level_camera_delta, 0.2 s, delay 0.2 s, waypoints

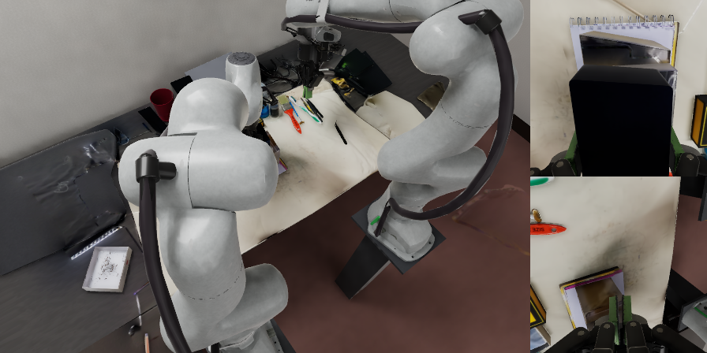R 140 818 817, 2 90 -44, 46 -40 -79, 6. L -55 896 671, 0 100 -1, -52 1 86, 76. Camera 1056, 0 85 52, 100 0 0

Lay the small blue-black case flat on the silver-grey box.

R501500500500500500499 L503510508500500499483
